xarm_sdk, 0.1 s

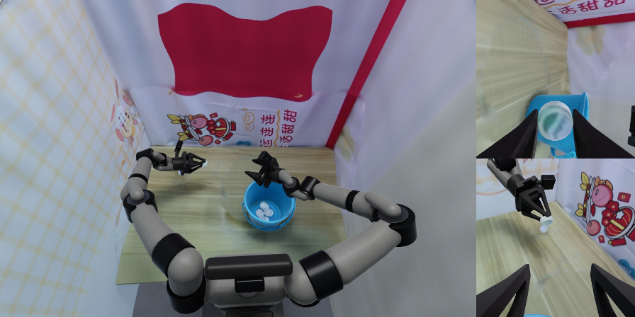R 417 -50 308, 54 77 -35, 83 -55 9, 55. L 521 156 192, 23 -90 -36, -1 -37 93, 31. Camera -106 23 1179, 54 -2 -84, -5 -100 -1
right.set_servo_cartesian([417.3, -50.3, 308.3, 165.9, -69.0, 69.8])
right.set_gripper_position(521)
left.set_servo_cartesian([521.3, 156.2, 192.3, 111.1, -5.4, 12.2])
left.set_gripper_position(294)

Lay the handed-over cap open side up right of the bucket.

right.set_servo_cartesian([435.3, -29.1, 297.4, 168.3, -70.0, 71.6])
right.set_gripper_position(530)
left.set_servo_cartesian([516.1, 147.7, 205.8, 104.8, -3.0, 12.1])
left.set_gripper_position(192)
